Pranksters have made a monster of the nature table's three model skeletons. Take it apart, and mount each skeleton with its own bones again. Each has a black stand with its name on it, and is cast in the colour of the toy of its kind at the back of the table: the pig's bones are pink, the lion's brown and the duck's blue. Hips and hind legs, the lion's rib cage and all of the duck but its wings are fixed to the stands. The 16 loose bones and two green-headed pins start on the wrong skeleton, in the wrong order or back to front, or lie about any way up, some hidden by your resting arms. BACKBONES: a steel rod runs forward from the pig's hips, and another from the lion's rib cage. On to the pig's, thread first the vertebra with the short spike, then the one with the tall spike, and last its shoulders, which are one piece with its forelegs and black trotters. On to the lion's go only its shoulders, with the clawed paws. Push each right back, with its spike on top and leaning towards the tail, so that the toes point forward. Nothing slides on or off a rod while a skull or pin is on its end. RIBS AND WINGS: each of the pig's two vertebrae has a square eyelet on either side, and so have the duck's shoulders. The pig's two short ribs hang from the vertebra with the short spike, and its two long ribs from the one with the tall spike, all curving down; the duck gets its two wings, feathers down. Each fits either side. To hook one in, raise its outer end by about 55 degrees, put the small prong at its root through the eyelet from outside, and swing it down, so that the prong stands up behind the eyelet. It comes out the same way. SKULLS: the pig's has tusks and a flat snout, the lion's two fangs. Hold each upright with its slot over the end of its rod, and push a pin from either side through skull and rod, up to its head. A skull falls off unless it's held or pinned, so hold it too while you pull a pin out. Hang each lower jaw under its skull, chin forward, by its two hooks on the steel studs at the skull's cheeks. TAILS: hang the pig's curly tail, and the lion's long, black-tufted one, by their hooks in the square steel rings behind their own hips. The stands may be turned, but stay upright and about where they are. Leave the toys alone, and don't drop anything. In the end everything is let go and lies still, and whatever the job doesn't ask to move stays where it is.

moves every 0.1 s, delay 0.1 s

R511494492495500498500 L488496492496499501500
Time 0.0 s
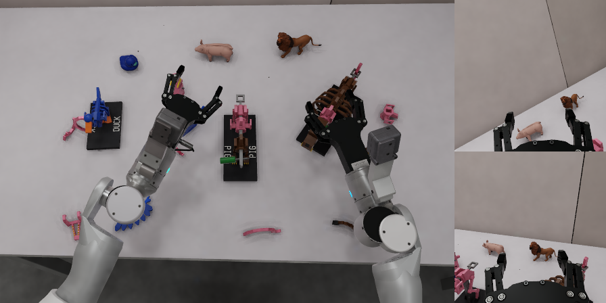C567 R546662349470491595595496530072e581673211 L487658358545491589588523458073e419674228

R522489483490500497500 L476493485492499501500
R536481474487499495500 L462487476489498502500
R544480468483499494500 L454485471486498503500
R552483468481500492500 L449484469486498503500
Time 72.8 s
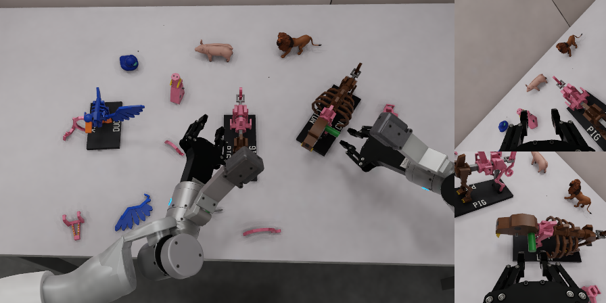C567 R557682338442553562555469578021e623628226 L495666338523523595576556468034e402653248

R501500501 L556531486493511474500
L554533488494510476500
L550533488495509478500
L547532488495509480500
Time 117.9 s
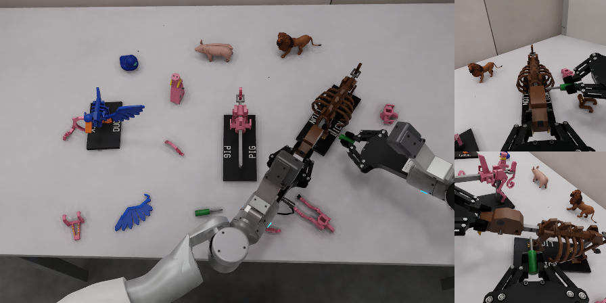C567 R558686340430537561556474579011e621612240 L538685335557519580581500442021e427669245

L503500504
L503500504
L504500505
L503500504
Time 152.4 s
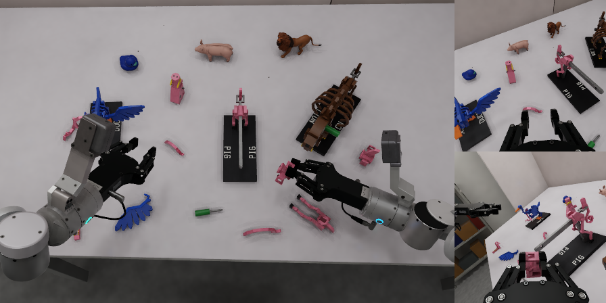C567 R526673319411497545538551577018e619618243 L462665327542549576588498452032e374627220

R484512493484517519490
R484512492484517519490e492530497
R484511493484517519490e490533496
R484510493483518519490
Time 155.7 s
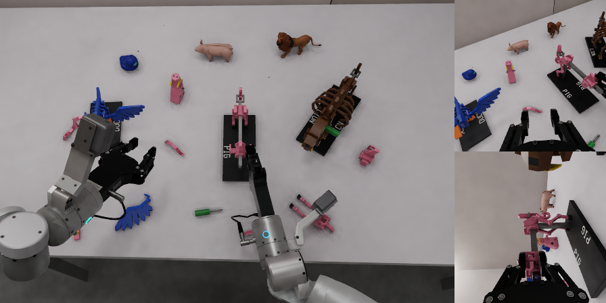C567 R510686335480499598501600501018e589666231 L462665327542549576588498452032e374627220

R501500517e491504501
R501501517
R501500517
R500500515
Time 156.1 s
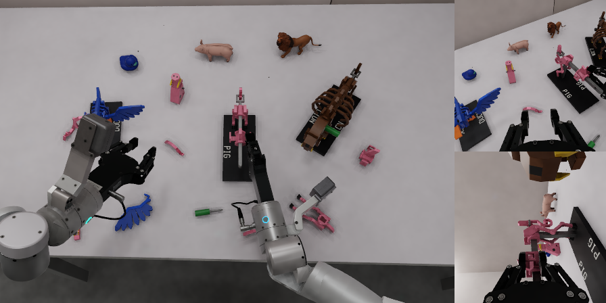C567 R510686342480499598501600501018e586667233 L462665327542549576588498452032e374627220

R500500511
R500500509
R500500508
R500500508e494503499
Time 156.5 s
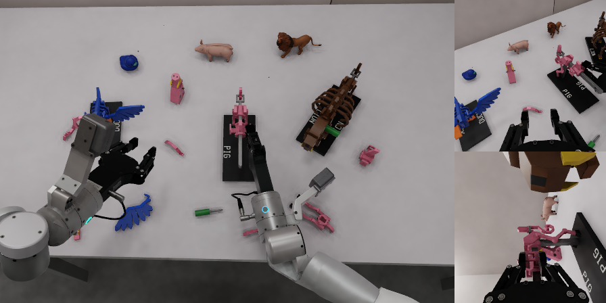C567 R510686346480499598501600501018e584667235 L462665327542549576588498452032e374627220

R500500508e494503499
R501501507
R500500507
R500500505
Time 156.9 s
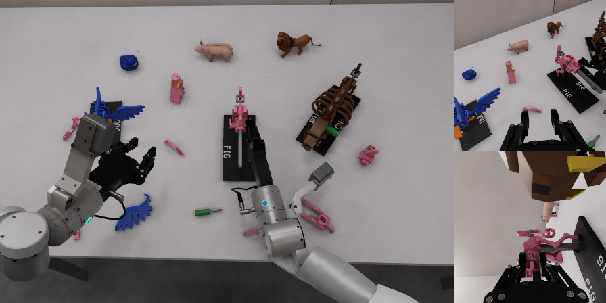C567 R510686349480499598501600501018e583668236 L462665327542549576588498452032e374627220

R500500502
hold
hold
R500500501500500500514 L490499499498499501500
R500500501500500500512 L481498498497499502500
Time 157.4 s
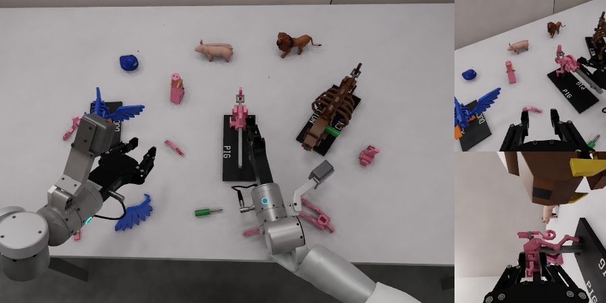C567 R510686350480499598501600501019e583668236 L461665326542550576588498452032e374626220

R503500489500500500509 L471497497497499503500
R505500477 L465497497496498502500
R507499468499499499487 L467498498497498503500
R507496466500498498487 L472498499498499503500
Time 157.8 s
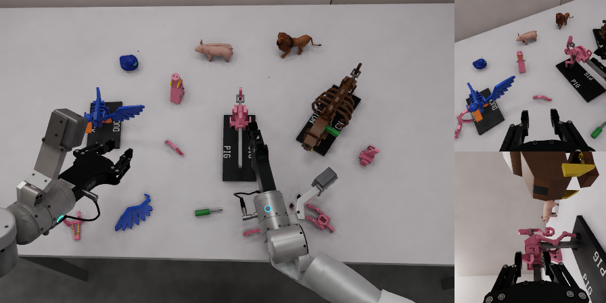C567 R512685344480499598501600501026e586667233 L450664325540555574589498454032e371612216

R506483470501495493492 L481499499
R505473473501492489500 L486500499499499501500
R506456474504489486500e540471498 L494501499
R507450471504487483500e542464498 L498500500
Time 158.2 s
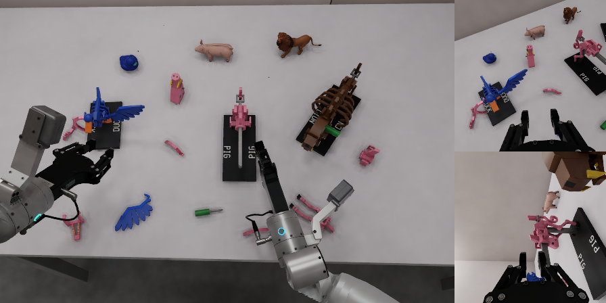C567 R514678332472502596514599502017e598661229 L443663325538557573589499455032e371602214

R503453475504487482500
R499457481504487481500
R491470490504487482500
R486478498505487483500
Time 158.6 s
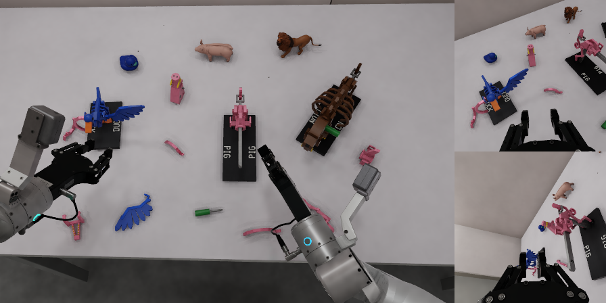C567 R514661323455509589539592510017e611647231 L443663325538557573589499455032e371602214

R478491509504486480500
R471497517505485478500
R464504525505484477500
R460510529505484477500
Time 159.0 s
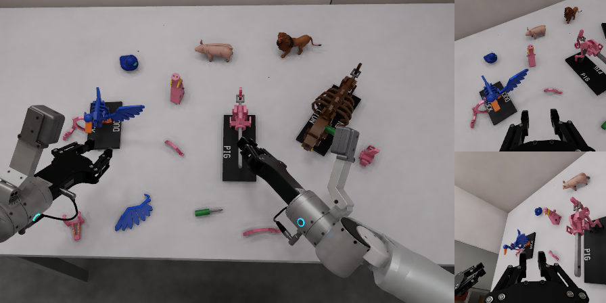C567 R504660327441522578561575525017e609642241 L443663325538557573589499455032e371602214

R462514529505484477500e466499541
R465518525505484477500e465496537
R470524519504485477500
R473528513504485477500
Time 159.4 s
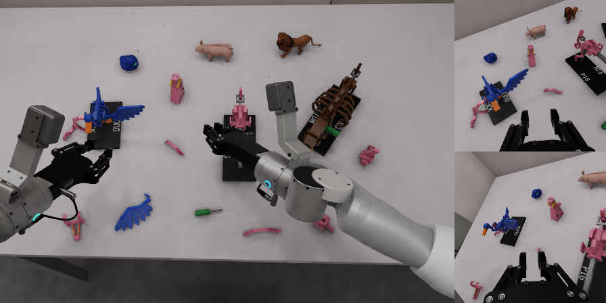C567 R489668337435541564575549545017e597641258 L443663325538557573589499455032e371602214

R478534507504484477500
R482539502504484477500
R486543498504484476500
R487544495504484476500
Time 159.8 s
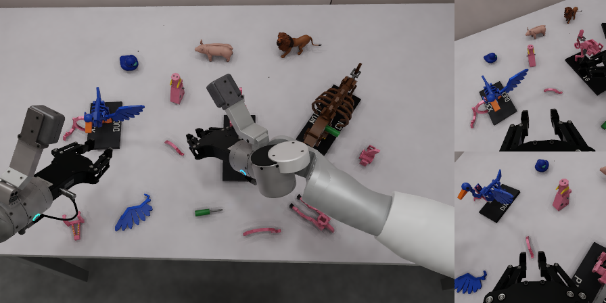C567 R480683339439560551574520564017e585636268 L443663325538557573589499455032e371602214

R489538497503487481500
R489533500502490486500e473501508
R491523504502495492500e479505503
R492515504
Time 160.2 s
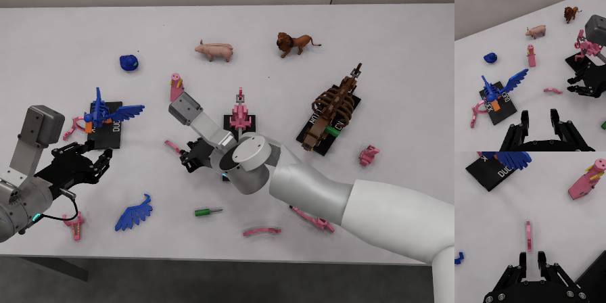C567 R476698339448573544564500577017e574634274 L443663325538557573589499455032e371602214

R496508502
R499504500
hold
hold
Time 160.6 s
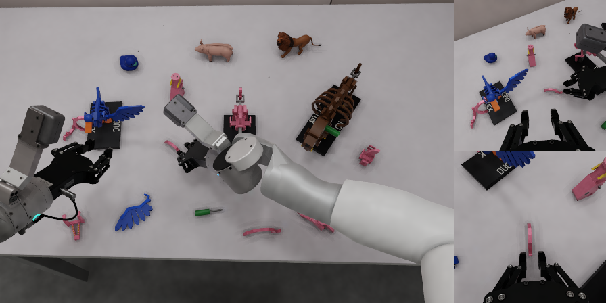C567 R474701340448573544564499577017e571635274 L443663325538557573589499455032e371602214

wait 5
R496506503
R493510505
R494509504
R495507504
R496507504
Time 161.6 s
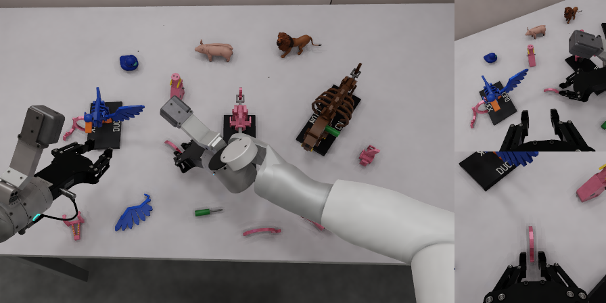C567 R472704341448573544564499577017e568636274 L443663325538557573589499455032e371602214

R496507503
R498505502
R497504502
R497505503
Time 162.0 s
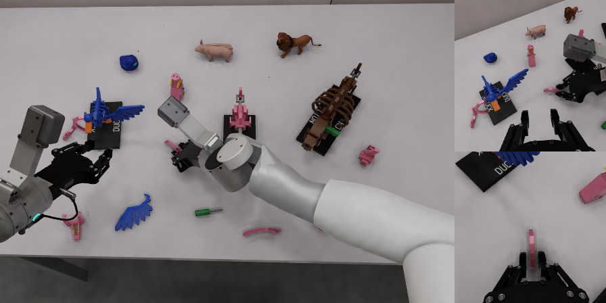C567 R470706342448573544564499577017e565637275 L443663325538557573589499455032e371602214

R497504503
R498503502499500500493
R498502501500500500493
R499501501500500500486
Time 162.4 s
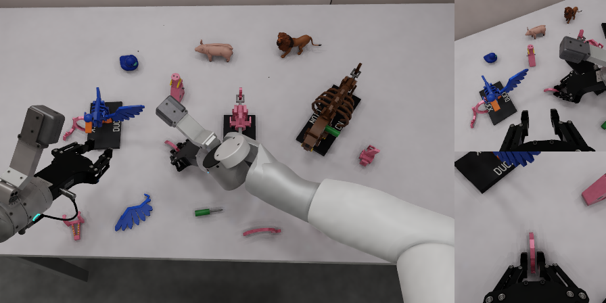C567 R469708343448573544563499577012e563637275 L443663325538557573589499455032e371602214

R500501500500500500490
R501500500500500500495
R501500500500500500495
R501500500500500499495
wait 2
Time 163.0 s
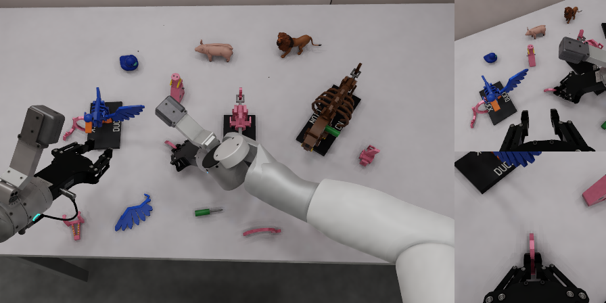C567 R469708343448574544563499577005e563637275 L443663325538557573589499455032e371602214

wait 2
R500491500
R500481500
R499473502
R500473503
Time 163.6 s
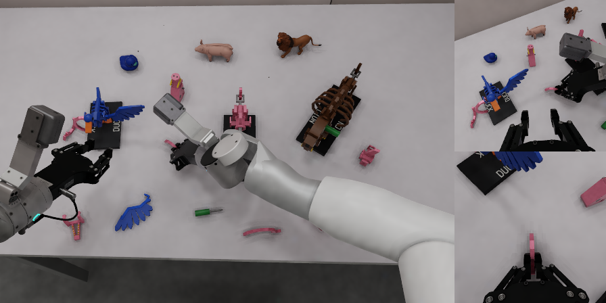C567 R469704343449574543563499577005e564635275 L443663325538557573589499455032e371602214

R499483502
R499493502
hold
hold
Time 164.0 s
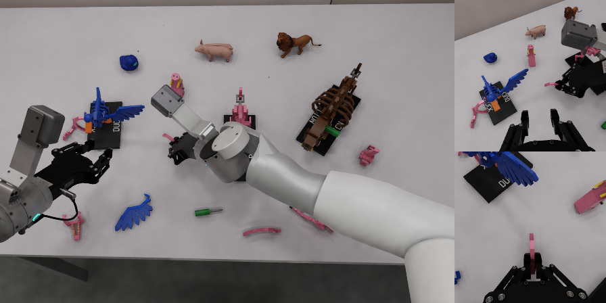C567 R469699343449574543563499577005e566634276 L443663325538557573589499455032e371602214

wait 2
R505493493497503503495 L511500496501507503484
R511488486495506505495 L523500492502515506484
R518481476491508507495 L533498489503521508490
R522476467488510510495 L538497487504524509500
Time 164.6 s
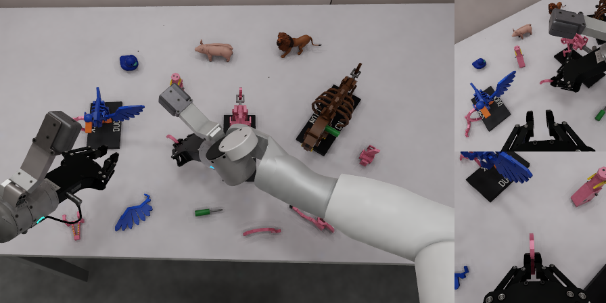C567 R473695339448574542568506573005e571635274 L449664322545559567581506441018e371606215

R526471464487512511495 L541495487505525509500
R528470460486513512495 L541495488505525509500
R528468460486512512495 L541494489504524508500
R529470461486512511495 L542494488504525508500
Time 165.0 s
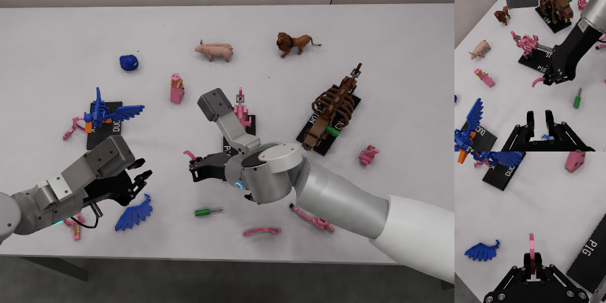C567 R483683323443573537577531556005e586639266 L465664315558563551551521416017e373623221

R525473467489511510495e529508475 L541494488505525509500
R522477471490510509496e525507476 L540495489505524509500
R517482476492508507495 L533500495503516505500
R514485483494506505495 L526505501502509503500
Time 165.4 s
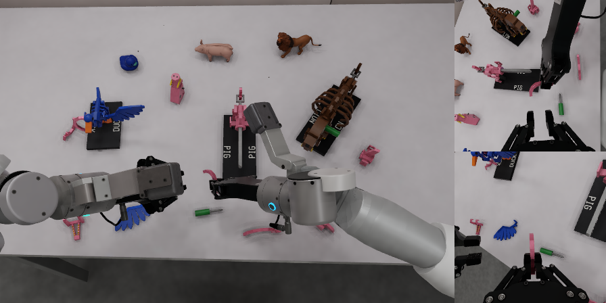C567 R493673310438571535578551536005e598641256 L481663309564569534517530406017e380633234

R509490488496504503495 L517509503501504501500
R507494493498503502495 L512508504
R503498495 L505505504
L502502501
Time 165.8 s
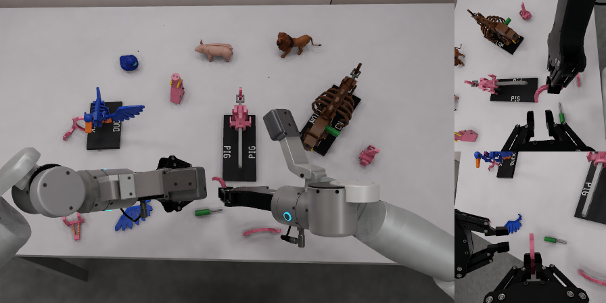C567 R496669305437570534578556529005e603640253 L487666310565570531511531406017e384636239

hold
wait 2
L505505503
L509510505
L508508503
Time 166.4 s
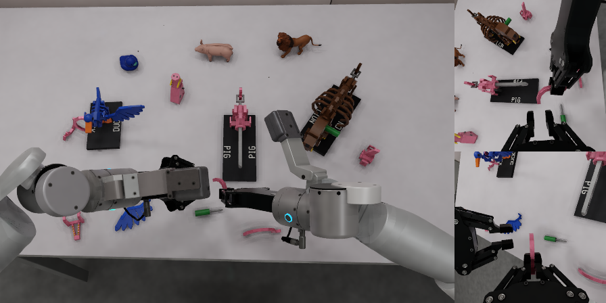C567 R496669305437570534578556529005e603640252 L488668311565569531511532406017e385637240

L507506503
L506506504
L506506503
L504503502
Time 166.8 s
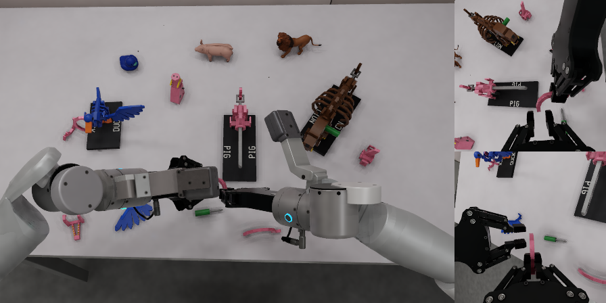C567 R496669305437570534578556529005e603640252 L491671312565570531511532406017e387640242

L504503502
L505504503
L505504502
L503502501500501500493
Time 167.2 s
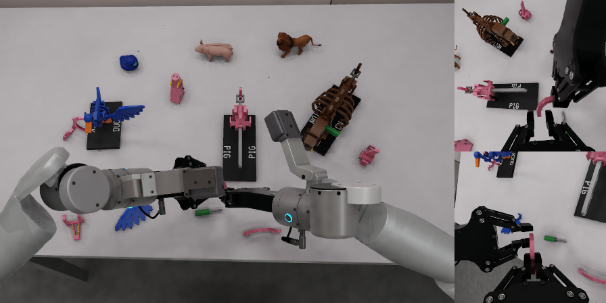C567 R496669305437570534578556529005e603640252 L493673313565570531511532406017e388641243

L502502501500501501493
L501501501500500500486
L501500500500500500489
hold
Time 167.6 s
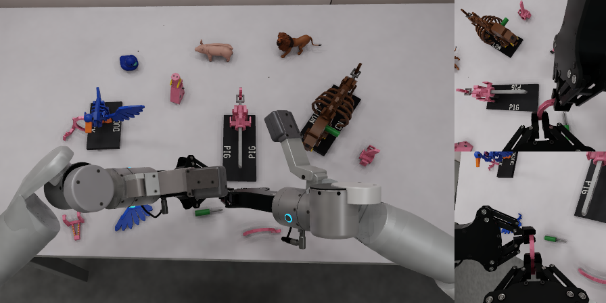C567 R496669305437569534577556529005e603640252 L494673313565570531510532406005e389641244

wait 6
R500500500500500500514
R500500500500500500510
R500500501500500500507
hold
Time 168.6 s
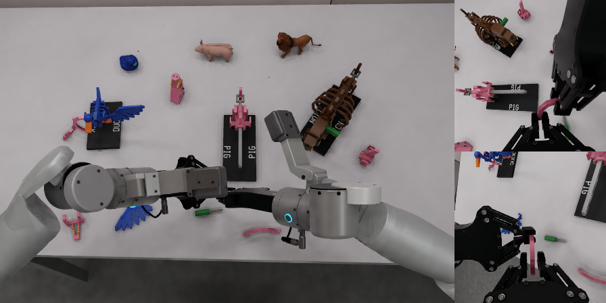C567 R496669305437569534578556529015e604640252 L494673313565570531510532406005e389641244

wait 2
R508490495
R517481491
R521476491
R520477491
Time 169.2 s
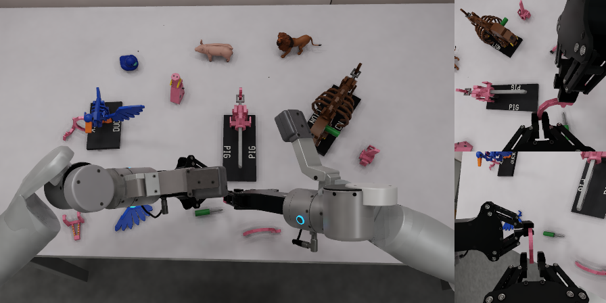C567 R500665302437570534577556528015e607637250 L494673313565570531510532406005e389641244

R512486495
R504495499e501502497
Re498505499
R499500498
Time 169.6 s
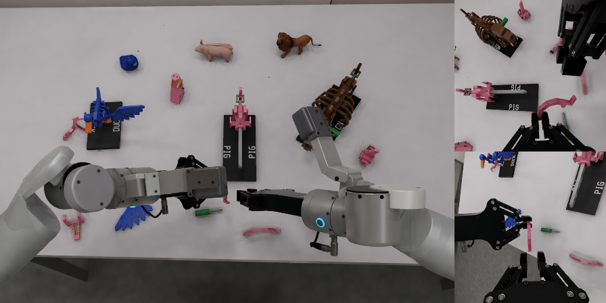C567 R505660301437570535578556529015e610634247 L494673313565570531510532406005e389641244

hold
hold
R510501501501500498500 L494504505505491499496
R521501503502500497500 L488509509510483499496
R537500508504501495500 L485515506512480499496
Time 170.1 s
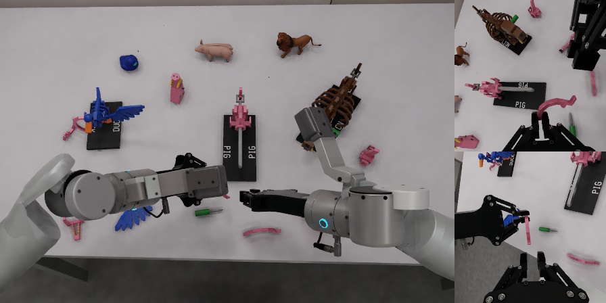C567 R507660301438570535578554530015e612634245 L492674316562567541520538409005e388643241

R548500510506501493500 L484515507514478498496
R549500510507502493500 L485517509513477498496
R546501509506502494500 L487517513513477498496
R537501506504501495500 L491516520513477498496
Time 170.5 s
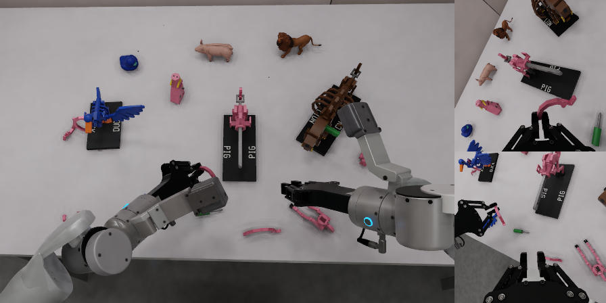C567 R526660304445572542583545533015e620626235 L485678323544552573549555432005e389651230

R530501505503501495500 L493519525512477498496
R520501503502501497500 L495520534513477498496
R513501502501501498500 L496520540513477498496
R506501501 L497518540512479497496
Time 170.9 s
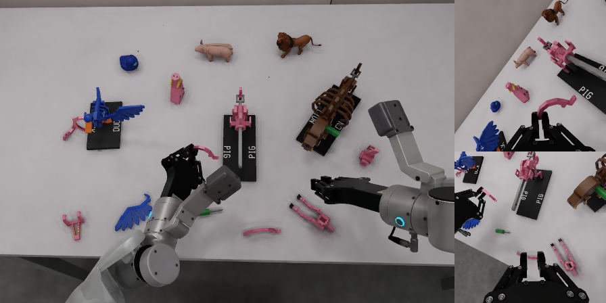C567 R537660306450573546586538534015e624620227 L481683337515532594569565467005e405667227

L498516538511481498496
L501511530508485499496
L506507522506489499496e541509509
L509500511503495500496e527505505
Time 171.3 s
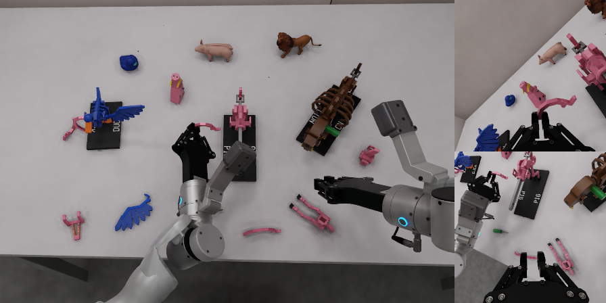C567 R537660306450573546586538534015e625620226 L481687350491517598576565495005e425675230

L511498504
L505497501
hold
hold
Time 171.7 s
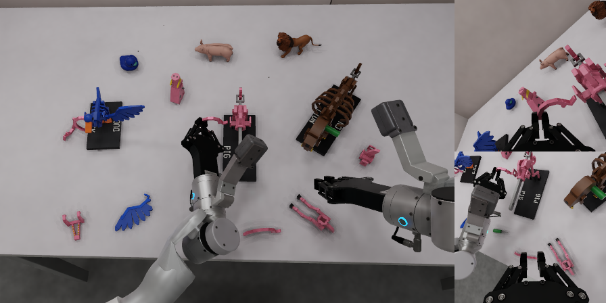C567 R537660306450573546586538534015e625620226 L484687352489516598576565498005e432676231

hold
L503500500500500499496
L505499500
L505499500
L505498500
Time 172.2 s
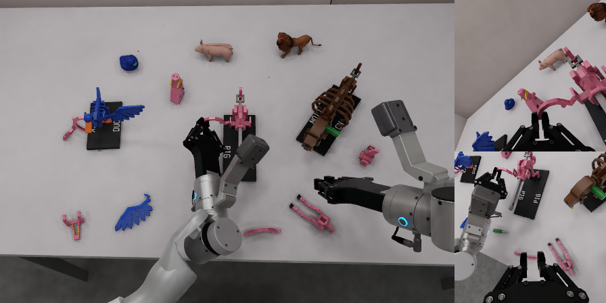C567 R537660306450573546586538534015e625620226 L485687352489516598576565498005e432676231

L506498500
L505498500
L502499500
hold
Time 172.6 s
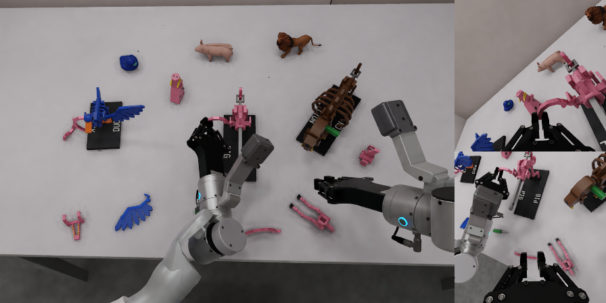C567 R537660306450573546586538534015e625620226 L487686352489516598576564498005e434676232

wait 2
L501501501501499494496
L502503501501499488496
L501507500500500485496
L499507500500500485496
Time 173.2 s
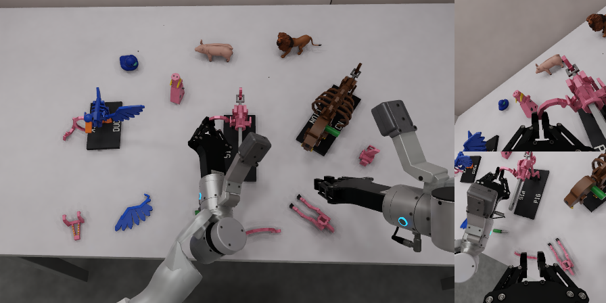C567 R537660306450573546586538534015e625620226 L488686352490516598583555499005e435677230

L500507500500500486496
L501507500500500486496
L501508500500500486496
L501507500500499486496
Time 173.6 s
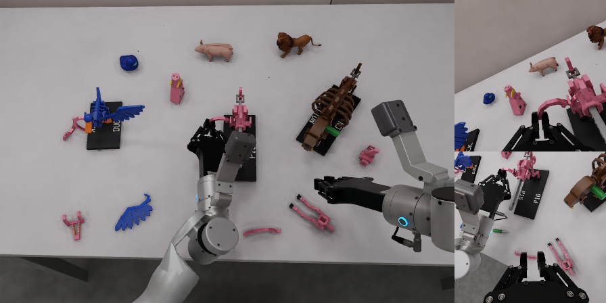C567 R537660306450573546586538534015e625620226 L489689352494518598593537498005e436678227

L502507499500499486496
L502507499500500485496e498500497
L502508500500500485496e497500499
L501506501500500487496
